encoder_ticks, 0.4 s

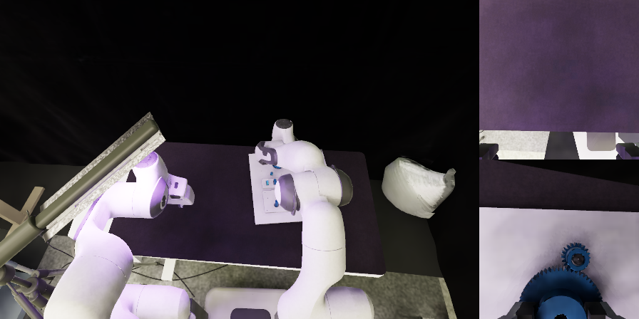R joints 4 49 1 -90 -2 139 45, 691 -190 34, 0 -1 -100, 11 -99 1, 33. L joints -1 -39 0 -159 1 120 46, 328 243 305, 0 1 -100, -5 -100 -1, 78. Camera -102 -42 1215, 56 3 -83, 2 -100 -3
2095,2602,2062,1020,2024,3629,2560,33,2038,1606,2043,244,2055,3409,2571,78

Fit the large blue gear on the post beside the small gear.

2088,2607,2069,1021,2024,3635,2540,0,2038,1606,2043,244,2055,3409,2571,78
